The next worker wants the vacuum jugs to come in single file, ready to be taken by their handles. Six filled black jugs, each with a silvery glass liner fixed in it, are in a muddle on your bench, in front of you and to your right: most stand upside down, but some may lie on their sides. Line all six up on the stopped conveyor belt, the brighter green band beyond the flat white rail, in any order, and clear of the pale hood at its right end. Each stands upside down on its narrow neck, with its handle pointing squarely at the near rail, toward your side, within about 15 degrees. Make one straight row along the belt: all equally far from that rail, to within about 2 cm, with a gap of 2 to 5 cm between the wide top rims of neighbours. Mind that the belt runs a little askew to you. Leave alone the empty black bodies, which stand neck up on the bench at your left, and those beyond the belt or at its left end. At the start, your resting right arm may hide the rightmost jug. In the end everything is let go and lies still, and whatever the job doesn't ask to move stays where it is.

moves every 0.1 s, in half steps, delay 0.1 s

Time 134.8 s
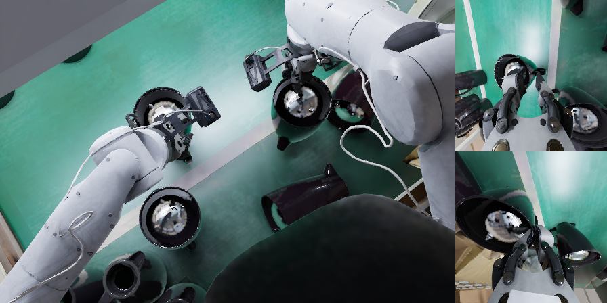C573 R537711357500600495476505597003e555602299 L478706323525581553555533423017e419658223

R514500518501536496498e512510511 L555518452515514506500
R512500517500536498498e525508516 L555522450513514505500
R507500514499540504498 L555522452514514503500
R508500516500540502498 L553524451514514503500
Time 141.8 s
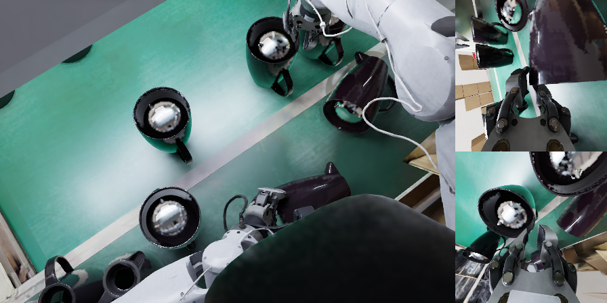C573 R541709380494600504597507478018e570617309 L527728295544557569514572432006e430679214

R505506497 L501494502
R505506497 L500496502
R505506497
R505506495
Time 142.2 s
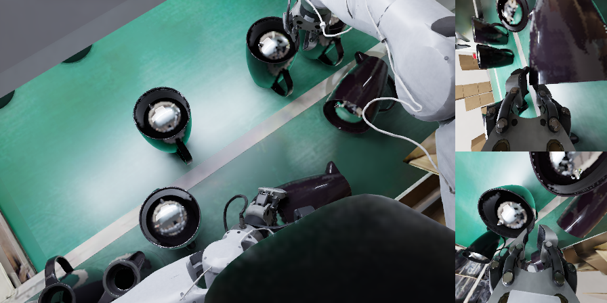C573 R541709380494600504597507478018e570617309 L527727295544557569514572432006e430679214

R505506495
R505506497
R504504499
R505504497
R505506495
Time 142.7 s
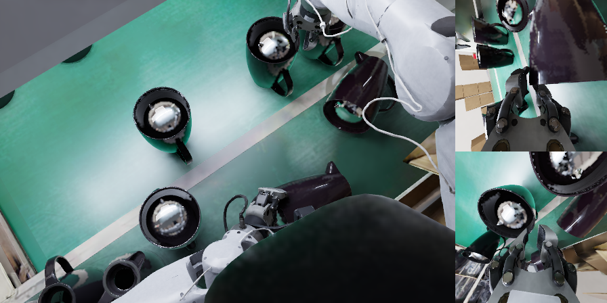C573 R541709380494600504597507478018e570617309 L527727295544557569514572432006e430679214

R505506497
R506504499
R504504499
R505504497
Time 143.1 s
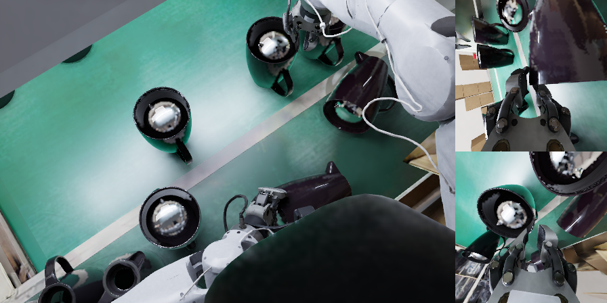C573 R541709379494600504597506478018e570617309 L527727295544557569515572432006e430679214

R505504497
R505506497 L501482502497500503495
R505506497 L501466502497498505495
R505504497 L503442505499498506495
R505504497 L501434502496498509495
R505504497 L499426506496498509495
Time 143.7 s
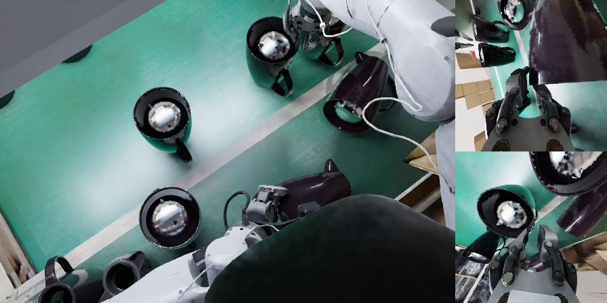C573 R541709379494600504597506478018e570617309 L526720295540561568512570430006e430677217

R505506497 L497424505498498510495
R505506497 L490426506498498510495
R505504497 L488428507496498509495
R515506487505500495500 L481428512496498509495
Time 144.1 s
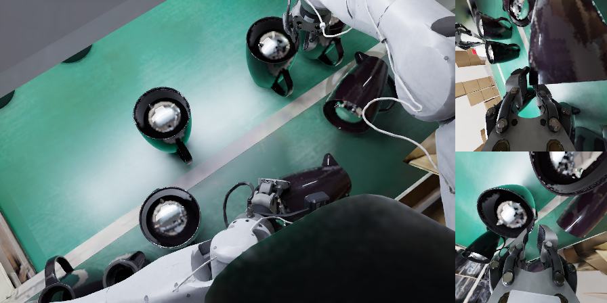C573 R541709379494600504597506478018e570617309 L524706296534567566509568427006e430674223

R524510479511500490500 L476428513497498512495
R532510462514502485500 L470430513497496512495
R540510454519502482500 L470432513495496511495
R544512445521502480500 L464436514495496511495
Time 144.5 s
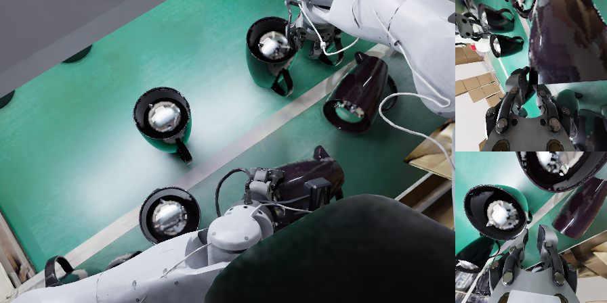C573 R545711376503599515597501477018e573609307 L518693297527572564505565424006e430667229

R547514443523502481500 L461438517495496511495
R547520441522502479500e534468486 L454444520495496511495e473414526
R547522441522502479500e523480491 L450446519495496511495e468402521
R543526441521502480500 L439450522496496516495
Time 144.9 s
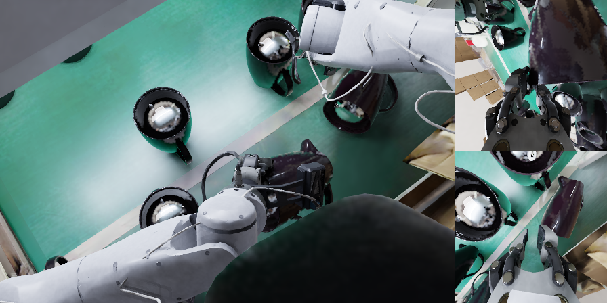C573 R554714367517593533596491474018e579600304 L511682299520577560503561421006e428655235

R547526441521502480500 L439454522494494515495
R549528444522500479500 L437458522495494513495e476424496
R546530445522500479500 L435460521495494513495e473416491
R545536443520500478500 L429464522494494515495
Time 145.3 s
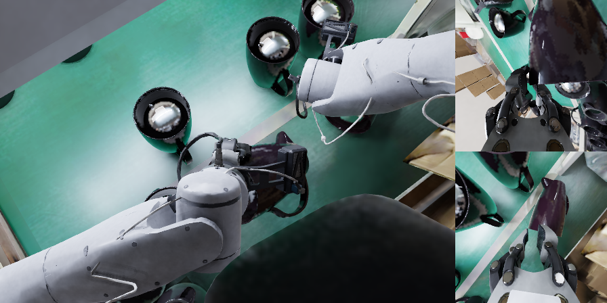C573 R563718358530582549594484470018e578600303 L500674302512582556499557418006e423641235

R547538443520500478500 L431468520495494513495
R547538443520500478500 L429474520493494511495e480440481
R547540443518500478500 L427474519493494511495e483432477
R542540446515500479500 L423476520493494513495
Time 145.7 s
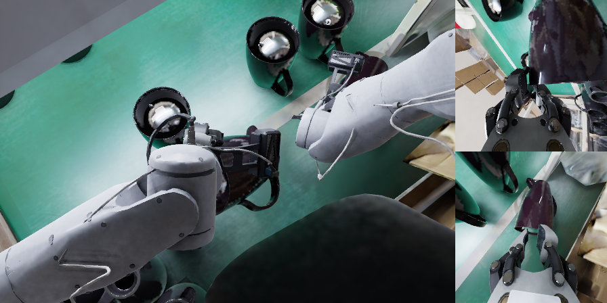C573 R571723349541567562591477465018e571607306 L487668305503585552497552415006e419630232

R541540450515500479500 L425482521493494513495
R535536457514500483500 L423488518493494513495
R532534461512500484500 L424490516491494512495e493450480
R526528467510500486500 L424492516491492510495e495444478
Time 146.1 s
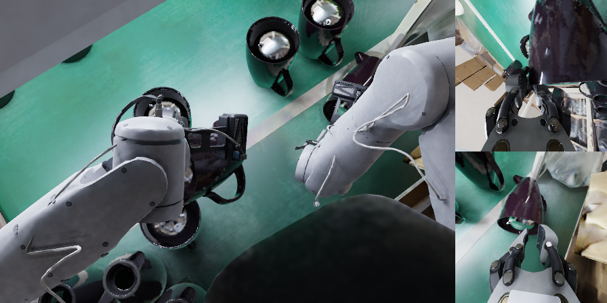C573 R578730341549554569587472460018e562619308 L473665308495588547495547412006e417622229

R524526471509500488500e443548488 L420490517493492513495
R520522476508500492500e439538481 L420496516493494513495
R514516483507496489500 L422500514491494512495
R514514485504498491500 L422504514491494510495e501466488
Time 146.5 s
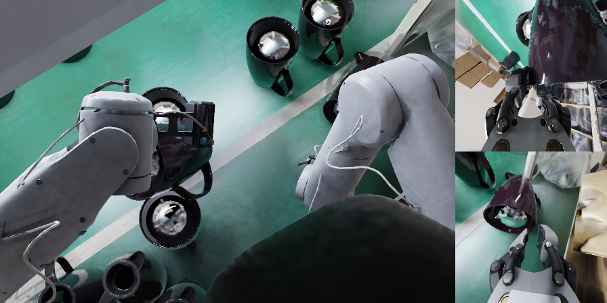C573 R581734336553545572585469457018e553628306 L459664311486590542494542409006e416615226

R514514483504500493500e458530479 L422506514491494510495e503462488
R513512487503500495500e449524473 L417506511491492512495
R506508491504496493500 L419508511491492512495
R508508492503498495500 L423514510491494512495
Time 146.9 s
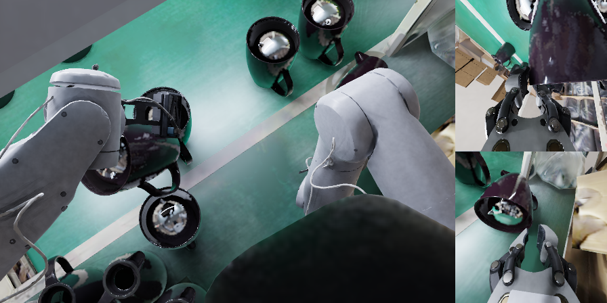C573 R584736334554540574584468456018e546633303 L445665313479591535495535407006e417609225

R511508490503500497500 L423516510491494512495e532418493
R508504494e473512483 L420514507490494514495
R505502495e470506480 L410510505492492517495
L415516504490492516495
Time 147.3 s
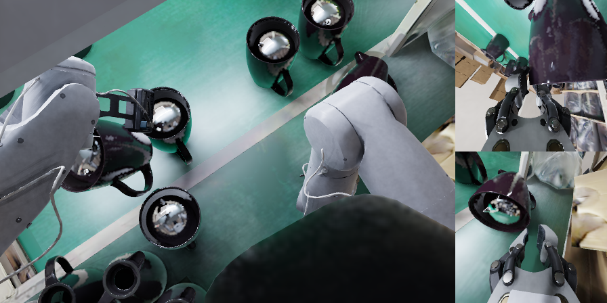C573 R585737332555538574583468455018e543636301 L432670315472592529495529404006e423598225

R504500499 L419522501490494516495e551460521
R505502497 L419522501490494516495
R505502497 L420524499490492514495
R505502497 L427530497490492514495
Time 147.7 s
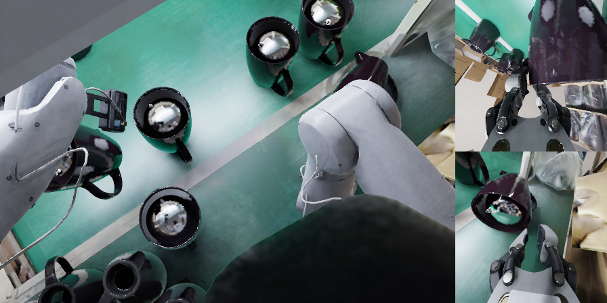C573 R584737333555538575583467455018e541636299 L418674316464591522496522403006e431592229

R505502497 L430538493488494514495
R505502497 L434542492488494514495
R503502497 L434544490488494516495
L441550488487494513495
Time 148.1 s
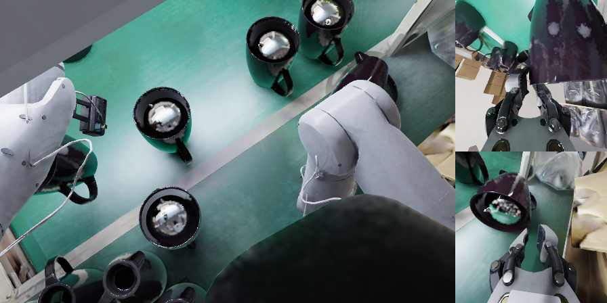C573 R585737332555538575583467455018e541636299 L406682315455588514498515401006e435595234

L444552486487492513495e525532539
L448554483486492515495
L453556480484494515495
L464560479485494511495
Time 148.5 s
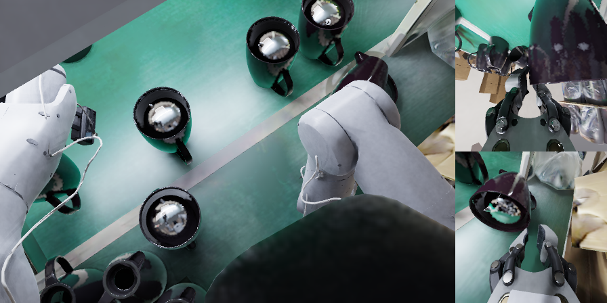C573 R585737332555538575583467456018e541636299 L396693313448585505501506400006e438602241

L466560477485494511495
L475558477487496511495
L482550479489496510495
L487538485492496508495
